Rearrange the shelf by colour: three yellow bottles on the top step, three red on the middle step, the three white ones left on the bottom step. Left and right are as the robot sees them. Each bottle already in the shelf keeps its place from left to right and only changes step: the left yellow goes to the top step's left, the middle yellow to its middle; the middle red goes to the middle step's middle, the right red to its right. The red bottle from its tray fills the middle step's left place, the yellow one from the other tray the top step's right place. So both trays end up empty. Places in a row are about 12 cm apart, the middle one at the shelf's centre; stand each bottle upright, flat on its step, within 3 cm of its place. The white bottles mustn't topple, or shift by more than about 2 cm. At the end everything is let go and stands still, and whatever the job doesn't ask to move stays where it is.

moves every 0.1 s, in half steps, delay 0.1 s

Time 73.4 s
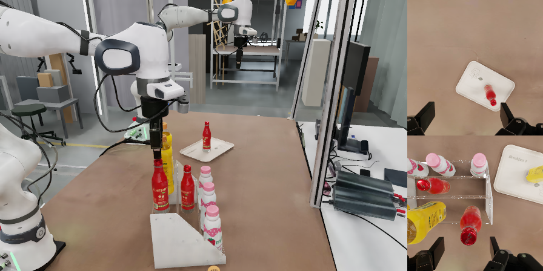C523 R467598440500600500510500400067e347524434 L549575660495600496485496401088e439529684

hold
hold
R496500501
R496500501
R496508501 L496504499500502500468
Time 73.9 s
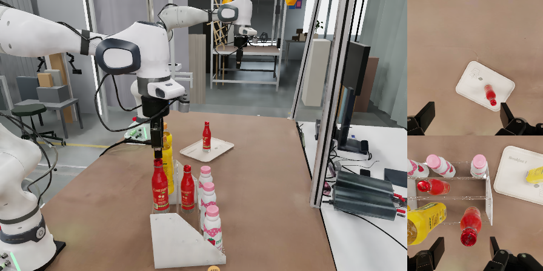C523 R468598440501600500510500400067e347524434 L549575660495600496485496401088e439529684

R494516500 L494510498501504498468
R494530500 L486522496499510496468
R494542500499502502500 L479534492500516494485
R496548501 L466552489499528489500
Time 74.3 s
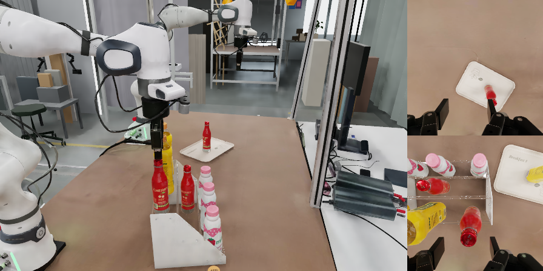C523 R467599440500600500510500400067e348524434 L549576660495600496483496402056e438529684

R498548501 L450564486498536485500
R499540502 L436576485494552478500
R498530501 L423584485491564473500
R498522501499502498483 L415588485487572472500
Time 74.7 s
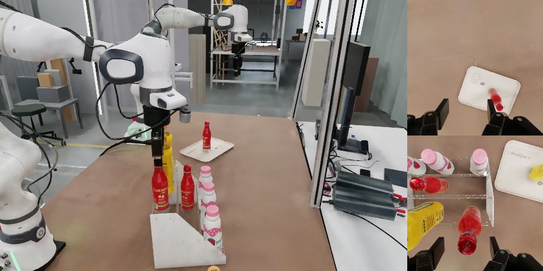C523 R467605440498600500509500400067e349524434 L547585658501600495464496407055e429526685

R498516501499502498483 L411588484483574471500
R498512501499502496460 L415584485478574473500
R499510502499502496460 L421578487476572475500
R498510501499502496460 L429574487475572477500
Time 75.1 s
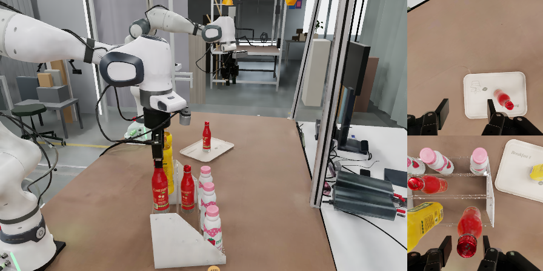C523 R467606440498600500509500400039e349524434 L538597655511598486431497428055e413523688

R498508501499502498469 L436568485473570478500
R498508501499502498473 L439566479472568480500
R496506501501502498473 L444562478472566482500
R498490501501502498473 L446560477471564484500
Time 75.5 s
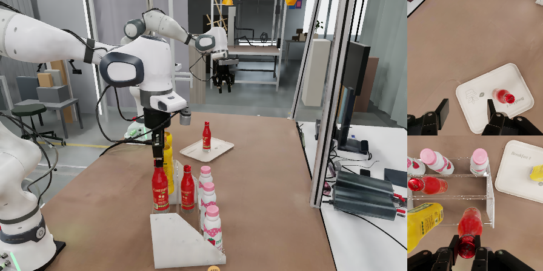C523 R468606440499600500510500400027e349524434 L530609654511595469409496458055e405523692

R498474499 L448556478470562488500
R508452500 L450552478472556490500
R518430501 L454550477473552493500
R549414503 L457552476476548496512
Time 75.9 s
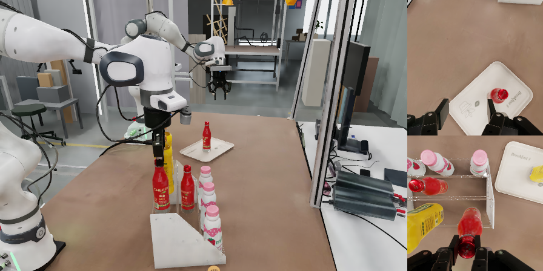C523 R468605440500600500510500400027e350524434 L523618652503589455401498488055e406523695

R578410503 L459556476476548498512
R603434503 L454570473477548500512
R617462503 L450582472477548502500
R612506501498502506490 L446588471481540503500
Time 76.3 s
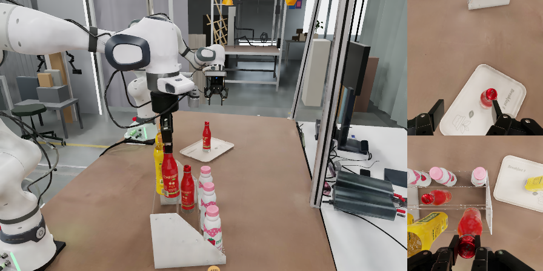C523 R475595441503600500510500400027e353524433 L517625650494585447401499511068e409523696

R601536501498502508490 L446590471482532503500
R566566500498502506490 L455574475489518503500
R538586498 L462558479491510502500
R511592497 L479532486494502498500
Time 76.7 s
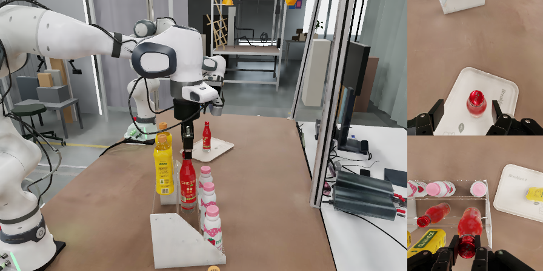C523 R490602441500600500510500400027e370525433 L508639647481580443404498530068e417524693

R495594496 L492514490495500496500
R485572494 L498504491495498496500
R486552492 L500500492495498496500
R489522493 L500500492
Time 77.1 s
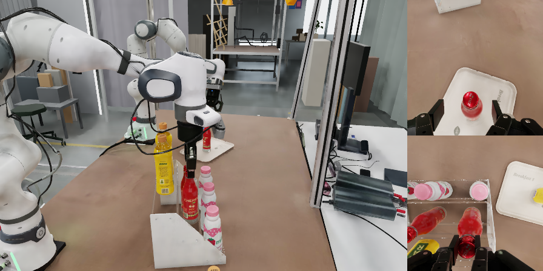C523 R490618441499600501510501400027e373526433 L506642646480580443405498531068e418524693

R495502495 L500500492
R500488494 L500500494
R500484494
R500484494
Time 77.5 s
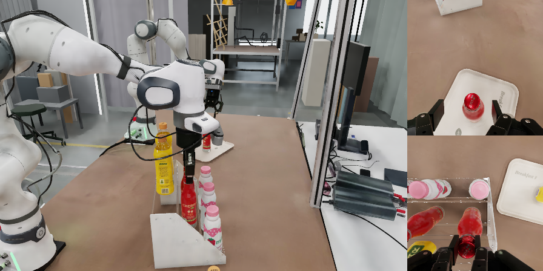C523 R489621441499600500510501400027e373526433 L507643645481579442405499530068e418524693

R500484494
R499484496
R499484498 L498496499
R498488499 L498496499
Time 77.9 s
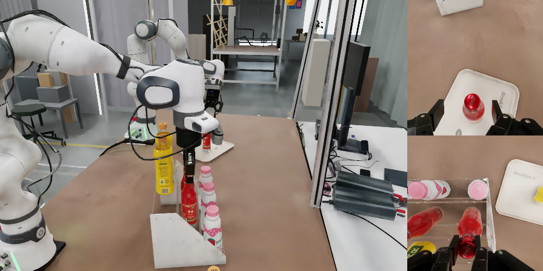C523 R490621440499600500509500400027e373526433 L507643645481579441405499530068e418524693

R498494499 L498496501
hold
R496502499
R496504499
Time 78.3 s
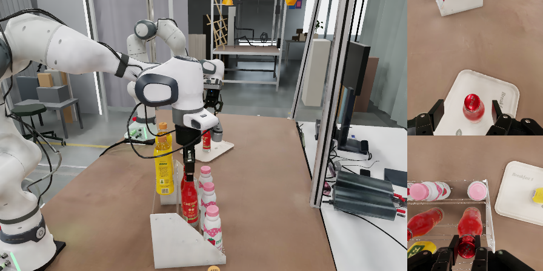C523 R490619440501600500509500400027e372525433 L506642645481579441405500530068e418524693

R496504501
R498502501
hold
hold
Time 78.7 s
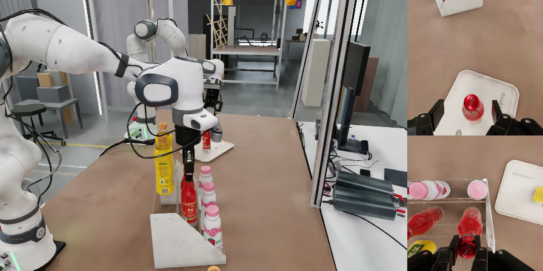C523 R489619440500600500509500400027e372525433 L506642645481578441405500530068e417524693

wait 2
R504508501 L499510498
R504516499499500502490 L495520495
R506530500 L493532488
R506542500 L491542481
R508550502 L494546478
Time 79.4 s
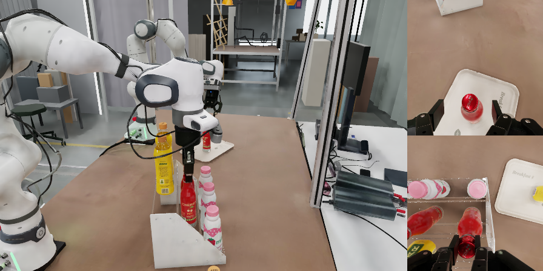C523 R489620440499600499509500400027e372526433 L505644645482579441404500530068e418524693

R510552503 L496548476
R510546501 L501544480
R510536501 L505538483
R510526501 L506530487503502503483
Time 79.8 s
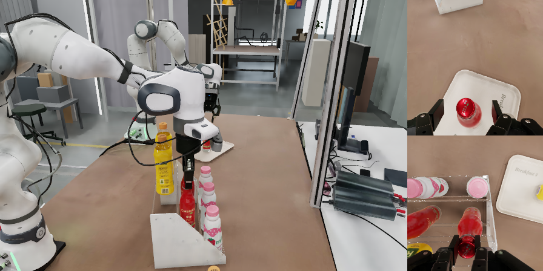C523 R488626440498600499509500400027e374526433 L504648642482578441404500529068e419524692

R510520501 L507524489502502501483
R510514501501500498528 L507518489502502501460
R510512501501500498528 L507514489502502501460
R511496499501500498528 L506514491501502502460
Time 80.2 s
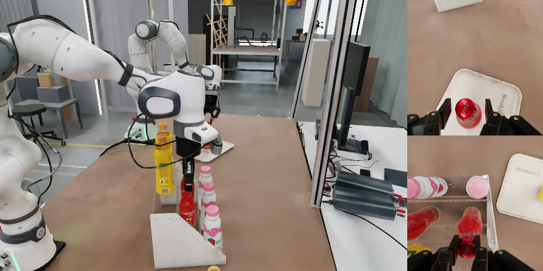C523 R488628440497600499509500400031e375526433 L504650642482579441404500529041e420524692

R511480499501500498519 L506514491501502502468
R511452491501500498505 L506512491501502502474
R509430484 L506512493501502502474
R511432453501504498500 L506496491501502502474
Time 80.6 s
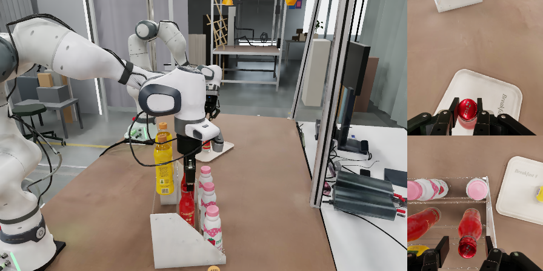C523 R490625440498600499508500400055e375526433 L504650641482579441405500530027e420524691

R516442426 L504480493
R524478388500510500500 L501448480
R534508362502512501500 L501416467
R540540345502516501500 L496396422
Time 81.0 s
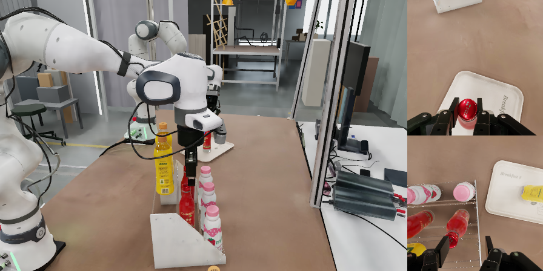C523 R492616431500600499504499400055e374526432 L504650640482579442405500531027e421524691

R550562340502520501500 L488386385
R561572338502520501512 L480390354
R567574340502520501512 L476398336
R567572344502516501511 L482402331
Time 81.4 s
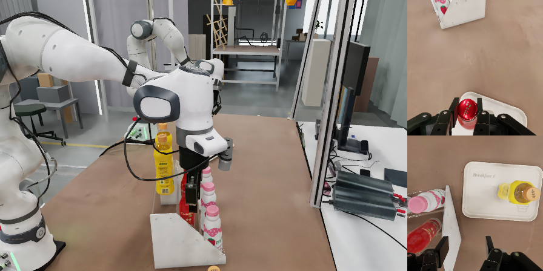C523 R495621404499600499489499401061e380528427 L503637621480579442405499532027e417523690

R568568349502514499500 L489404329
R563564370502508499500 L493406328
R557560389 L498410327
R550550423 L500418324
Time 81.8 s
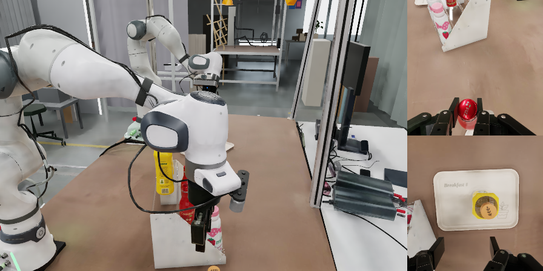C523 R501630381498600498479497402067e392533421 L499625595480579442405500532027e416523687

R543542448505496495500 L504424319
R536528475505496495500 L507426315
R529518491505496495500 L509426314
R524512502506494493500 L513426315
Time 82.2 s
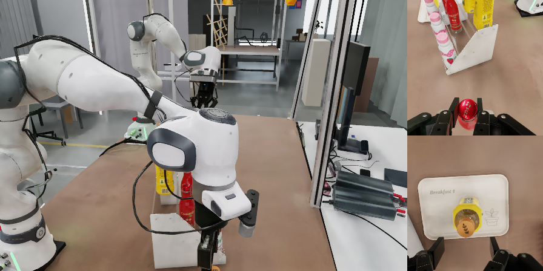C523 R504635372497600497478497403067e398537417 L496614568480579442405500532027e420525679

R520510503506494493500 L517426318
R517510505507494496500 L517426318
R517512505507496496500 L517426318
R515512504505496495500 L509428314
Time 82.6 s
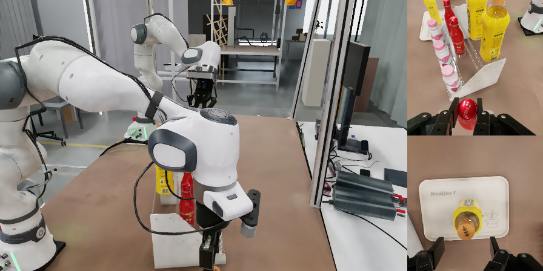C523 R505635372498600498478498402067e398537417 L493605540479578441405499532027e428529667

R512510501 L503430314
R508508502 L498446325
R505502504 L494462339
R503498503 L497492367
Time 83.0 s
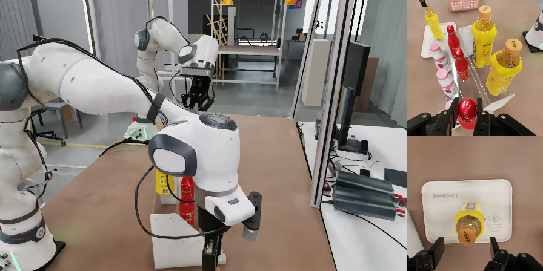C523 R507636372500600500480500402067e399538417 L489597513479578441405499532027e435537653

L498518387
L500552423505496497490
L502574449503496497490
R496500501 L507586481503494497490
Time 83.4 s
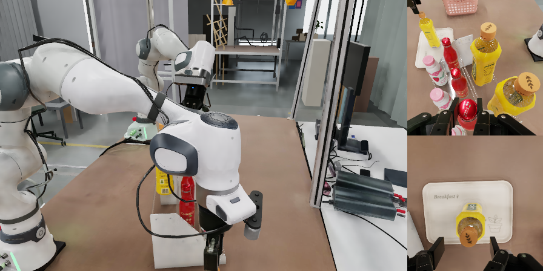C523 R507636373500600500480500402067e400538417 L484603496478578441405498533027e439546641

R496500501 L509590506502494494490
R496500501 L512570524502496494490
R496500501 L509548534502498494490
R496500501 L510514532
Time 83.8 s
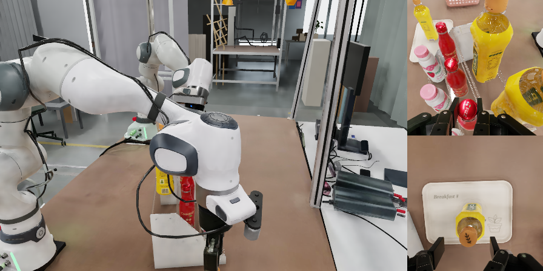C523 R507636372500600500480500402067e400538417 L483619494480579442405498531027e441550637

R496500501 L512490526
R496500501 L513474522
R496500501 L511468520
R496500501 L511468520
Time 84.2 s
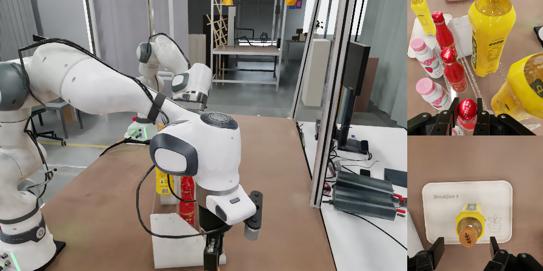C523 R507636372500600500480500402067e400538417 L483623495480579442405499530027e441550638

R496500501 L509474519
R496500501 L504484516
R496500501 L499496510
L497504503
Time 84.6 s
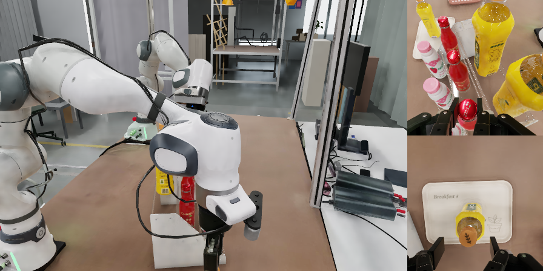C523 R507636372500600500480500402067e400538417 L485619497482579441405500530027e440547640

L497506497
L499504496
L502502494
L504500495
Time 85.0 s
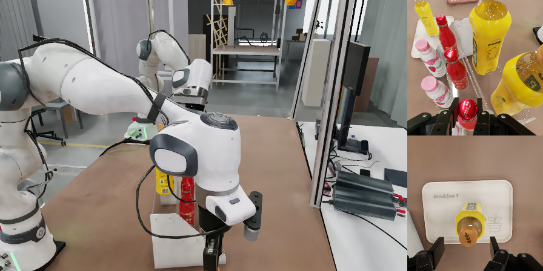C523 R507636372500600500480500402067e400538417 L484619498481579442405500530027e440547640

L504500495
L504500495
L504500495
L504500495
L504500495
L504500495
L504502495
L502502494
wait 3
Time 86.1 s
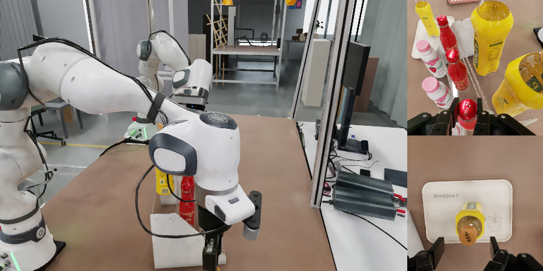C523 R507636372500600500480500402067e399538417 L484619497481579442405499530027e440547640

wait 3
R502508501 L497506503
R502516501 L495512503
R504530501 L495526503
R506540500 L495536503
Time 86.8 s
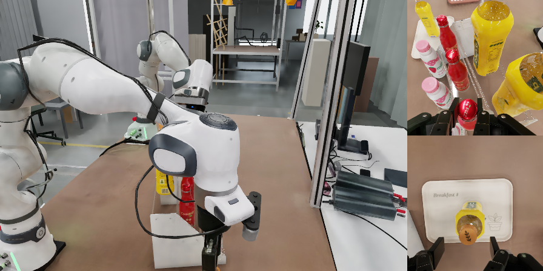C523 R506637373499600500480500402067e399538417 L484620497481579442405499530027e441548640

R511544499 L495542503
R515546498 L497544503
R518542497 L498536501
R520536495 L498528501
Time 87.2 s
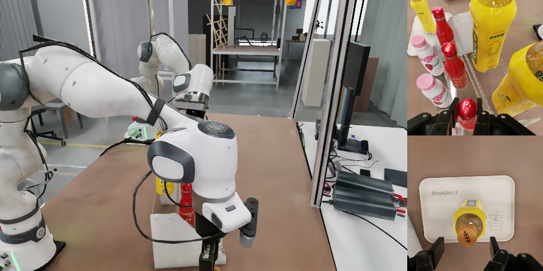C523 R505641373499600500480500402067e399538417 L484625497480579443405498531027e441549639

R520528495499500498483 L497520503
R521522498499500498483 L497514503
R519518497499500498460 L498512506498498499529
R519514497499500498460 L498514506498498499529
